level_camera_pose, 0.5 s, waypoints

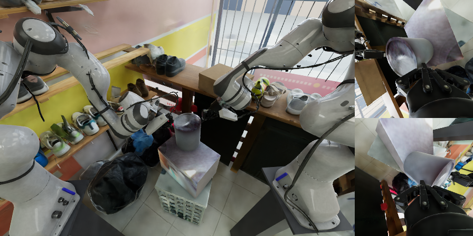R 134 648 660, -59 81 2, -77 -55 -32, 0. L -47 659 619, 59 78 18, -76 62 -21, 0. Camera 624, -2 69 73, 100 2 0
R534662415441581502423445468000 L488665405559578518424562479000

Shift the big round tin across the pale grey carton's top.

R536661417440580501424444467000 L485665402559579517424562479000
